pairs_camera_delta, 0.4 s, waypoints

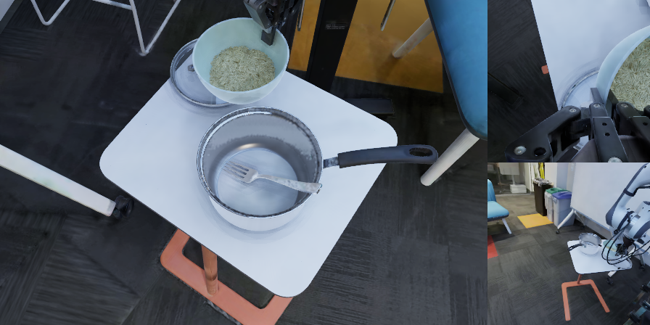R 44 -208 621, -12 58 81, -70 52 -48, 5. Camera 571, 0 -46 -89

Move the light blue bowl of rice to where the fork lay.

position x=+66 y=-9 z=+8 rotation rx=+0.0 ry=-1.0 rz=+0.9 grip=-5
